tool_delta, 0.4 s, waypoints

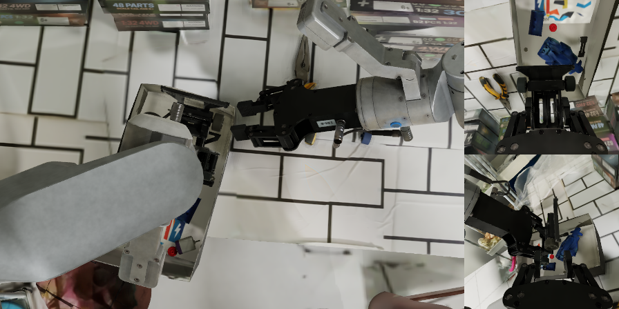R 19 819 190, -90 44 -2, 22 48 85, 30. L -57 868 163, 5 97 25, -96 -2 27, 38. Camera 1021, 0 98 18, 100 0 0

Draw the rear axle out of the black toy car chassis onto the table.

R499500518501500500501 L500500500500500500462
